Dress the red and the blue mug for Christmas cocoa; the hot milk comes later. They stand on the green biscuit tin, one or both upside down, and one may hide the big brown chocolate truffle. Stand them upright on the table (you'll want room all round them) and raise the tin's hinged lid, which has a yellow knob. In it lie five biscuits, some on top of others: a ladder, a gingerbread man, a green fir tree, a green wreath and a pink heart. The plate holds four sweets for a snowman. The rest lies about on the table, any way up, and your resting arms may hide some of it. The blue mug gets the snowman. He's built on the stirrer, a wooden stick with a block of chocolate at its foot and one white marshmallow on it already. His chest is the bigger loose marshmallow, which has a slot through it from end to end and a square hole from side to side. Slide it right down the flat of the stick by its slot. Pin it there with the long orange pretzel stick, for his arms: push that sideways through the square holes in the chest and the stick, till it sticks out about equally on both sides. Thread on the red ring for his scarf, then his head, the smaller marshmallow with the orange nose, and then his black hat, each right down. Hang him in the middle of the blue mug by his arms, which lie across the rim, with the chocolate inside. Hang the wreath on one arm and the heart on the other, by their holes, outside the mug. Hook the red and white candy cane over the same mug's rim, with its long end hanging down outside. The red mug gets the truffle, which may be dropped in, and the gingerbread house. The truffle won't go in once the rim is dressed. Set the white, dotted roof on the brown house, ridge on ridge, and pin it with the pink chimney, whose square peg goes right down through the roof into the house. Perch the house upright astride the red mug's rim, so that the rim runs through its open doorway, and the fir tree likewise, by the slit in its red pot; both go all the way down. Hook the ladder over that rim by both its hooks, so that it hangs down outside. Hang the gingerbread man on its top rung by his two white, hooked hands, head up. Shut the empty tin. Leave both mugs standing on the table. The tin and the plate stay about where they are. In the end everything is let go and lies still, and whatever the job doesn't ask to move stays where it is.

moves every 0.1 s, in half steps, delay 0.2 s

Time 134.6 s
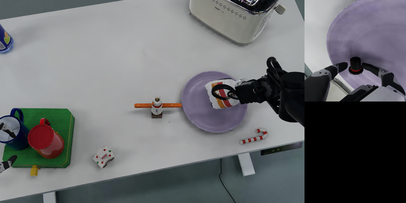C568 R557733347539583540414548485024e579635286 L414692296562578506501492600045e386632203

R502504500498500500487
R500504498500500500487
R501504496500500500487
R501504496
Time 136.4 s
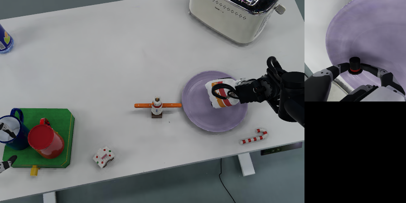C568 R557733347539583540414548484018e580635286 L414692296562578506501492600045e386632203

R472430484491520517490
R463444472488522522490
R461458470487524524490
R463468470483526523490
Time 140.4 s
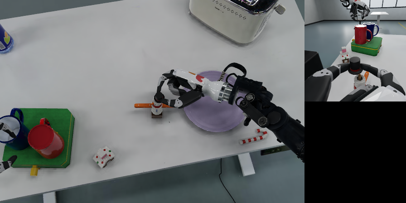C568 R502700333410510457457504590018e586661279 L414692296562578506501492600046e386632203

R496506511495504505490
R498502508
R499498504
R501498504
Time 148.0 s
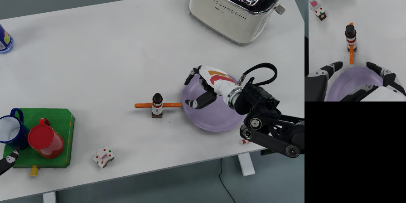C568 R521703338435576499498500600045e602641275 L400704301543543579412500548084e399673189

L510514520
L511514525e529542516
L510508522502498498500e535544509
L513516515
L510510512500498498492
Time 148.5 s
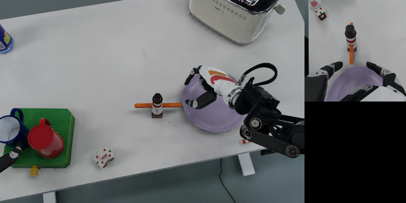C568 R521703338435576499498500600045e602641275 L401706305542544579412499547084e402677192

L508504512500500500492
L506504511e530530502
L506504509e536534501
L513514507
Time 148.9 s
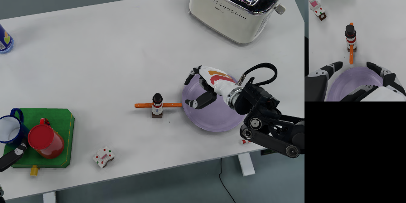C568 R521703338435576499498500600045e602641275 L402708307542543580412499547084e405682193

L507508505
L501502504500500500492
L502500502500500500492e519516498
L502500500500500500460e523518496
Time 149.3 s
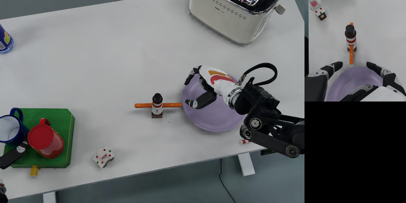C568 R521703338435576499498500600045e602641275 L403709308542543580411500546081e410686194

L506506499500500498460
L506506499498502498460
L500506498498500500460
L500506498498500500460
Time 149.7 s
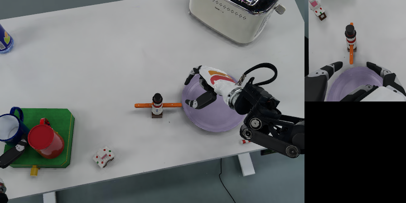C568 R521703338435576499498500600045e602641275 L403708309542542580411499546071e412688194

L500504498
L500504498
L500504498
L500504498
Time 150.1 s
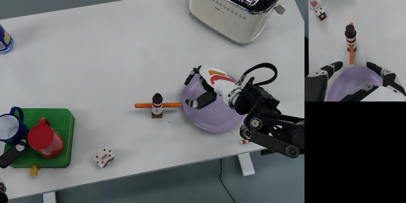C568 R521703338435576499498500600045e602641275 L404708309542543580412499547071e412687194

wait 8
L498472500498504500490
L496442497498506500490
L490400498504510503490
L488378500505514505490
L506376499505522507490
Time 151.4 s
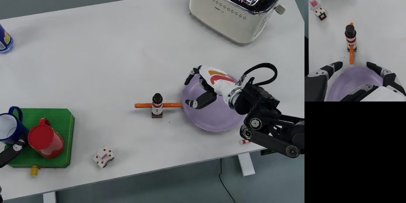C568 R521703338435576499498500600045e602641275 L404703308545544578413502549071e409685193

L525380499505526507490
L547420499505528507490
L563456500505528507490
L569474499504526503490e480474506
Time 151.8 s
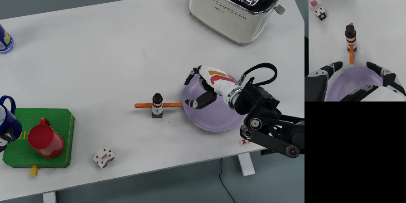C568 R521703338435576499498500600045e602641275 L407682307556544570422501562071e400676193

L569478501504524503490e480474508
L567480501505524505490
L571484502506526503490
L547486501506516501490
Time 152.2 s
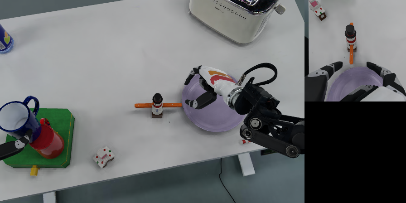C568 R521703338435576499498500600045e602641275 L421679307567545559434500575071e397672194

L546486503506516501490e489486514
L563490502504520501490e488484520
L567484503506524503490
L544480503506516503490
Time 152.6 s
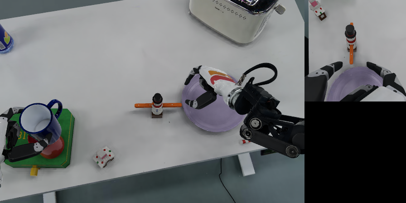C568 R521703338435576499498500600045e602641275 L433680306575545548446500584071e396671196

L546488503506514501490
L563496502504520501490
L573496502506524501490e501504535
L544488506506514501490e497496526
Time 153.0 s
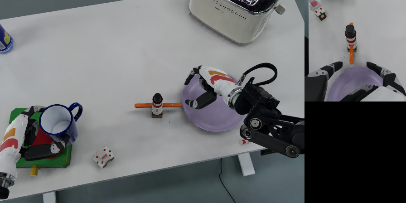C568 R521703338435576499498500600045e602641275 L444681306580546538457500590071e396671200

L541490508506514501490
L558502505506520501490
L571506504506522499490
L546496507504514499490
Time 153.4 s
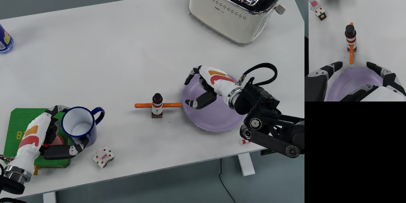C568 R521703338435576499498500600045e602641275 L455683305584547527469499595071e396672205

L546498507504514499490
L558508505506518501490
L570512506504522501490
L546498507504514499490
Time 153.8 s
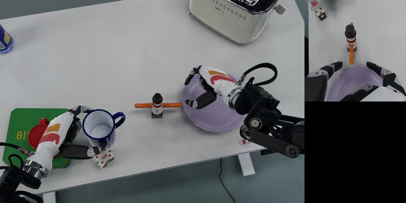C568 R521703338435576499498500600045e602641275 L466686305586547517481499598071e399675211

L546498507506514499490
L558508505506518499490
L570512506504522499490
L546500507504514499490
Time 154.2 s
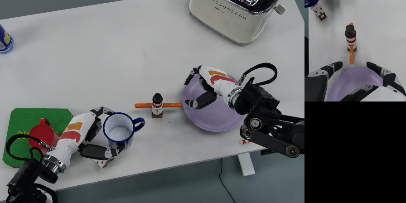C568 R521703338435576499498500600045e602641275 L477690305588548506494499600071e403678216

L546500507504514499490
L558510505504518501490
L570514506504520499490
L547500509504512499490
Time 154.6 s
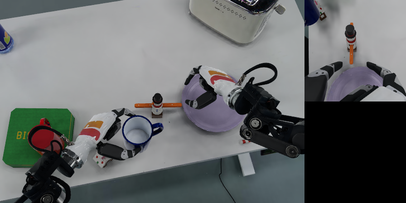C568 R521703338435576499498500600045e602641275 L488695305587548495506499600071e407680223

L545506511504514499490
L555520513504518499490
L565526513504520499490
L543508510504512499490
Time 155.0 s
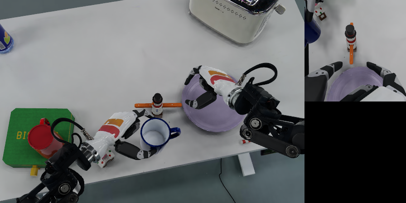C568 R521703338435576499498500600045e602641275 L498699306586549485517499598071e413682229

L534514515504510499490
L533528517504512499490
L533532517502512498490
L527522518502508498490
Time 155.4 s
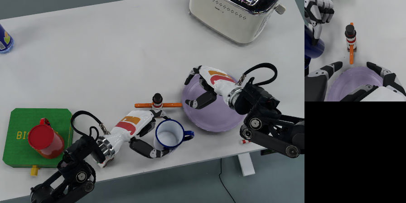C568 R521703338435576499498500600045e602641275 L507706308584549477527499596071e419683235

L518510512504506499490
L511506508
L505510507
L503512507
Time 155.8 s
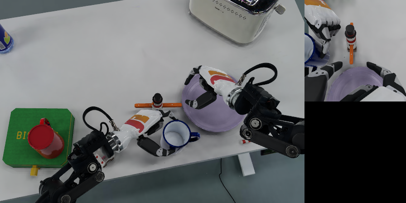C568 R521703338435576499498500600045e602641275 L511712309583549472532499595071e424683239

L503508507
L503504505e500492510
L503504505e498490512
L500498510
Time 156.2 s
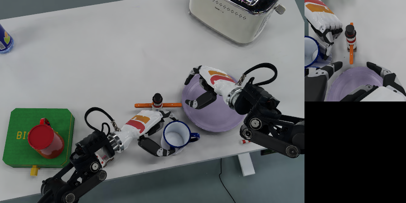C568 R521703338435576499498500600045e602641275 L512715310583549472533499595071e426683239

L500500510
L503500507
L503496505
L502494502
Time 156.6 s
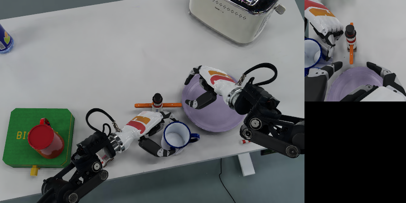C568 R521703338435576499498500600045e602641275 L512717310583549472532499595071e426683241

L502492502
L502492502
L501492504
L501492504
L502492502
L502494502
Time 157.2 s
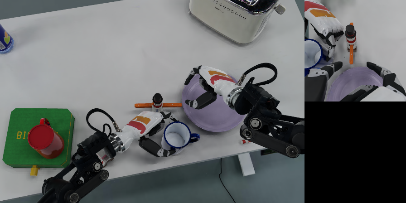C568 R521703338435576499498500600046e602641275 L512718311583549472532498595071e426683241

hold
hold
hold
hold
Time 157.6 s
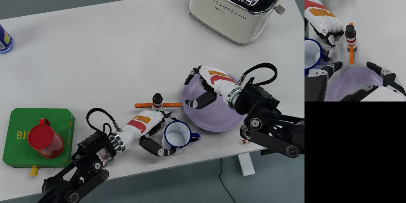C568 R521703338435576499498500600046e602641275 L512717311583549473533497594071e426683241

L500508500
L500514500498500500490
L500514498
L501514496
L503514496
L503514496
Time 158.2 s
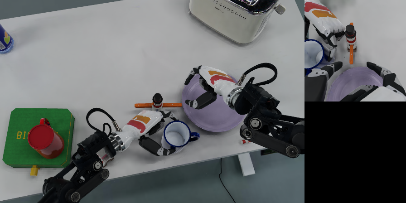C568 R521703338435576499498500600046e602641275 L512718311583548473532497595071e427683241

L503512496498502498490
L501512496e498492508
L501512496e498492510
L496506501
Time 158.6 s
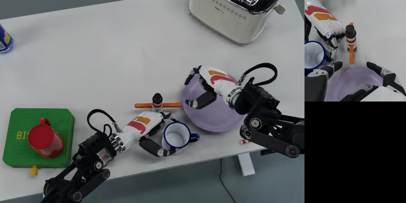C568 R521703338435576499498500600046e602641275 L512721311584547472533498594071e428683241

L496506501
L496506499500500502520
L496506499498500502520
L496506499498500502516
